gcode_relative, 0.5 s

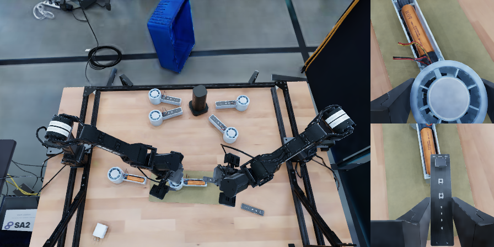R -110 -114 78, 11 51 -85, 98 -21 0, 19. L -103 47 45, -24 -51 -82, -89 45 -1, 59. Camera -307 14 1035, 42 -1 -91, -2 -100 0

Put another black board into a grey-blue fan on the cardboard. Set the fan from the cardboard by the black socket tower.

T1 G91 G1 X3.9 Y60.4 Z-11.9 A2.1 B-1.1 C7.4 S5.9
T2 G91 G1 X0.1 Y-0.5 Z1.8 A-0.1 B-0.3 C-0.2 S43.4
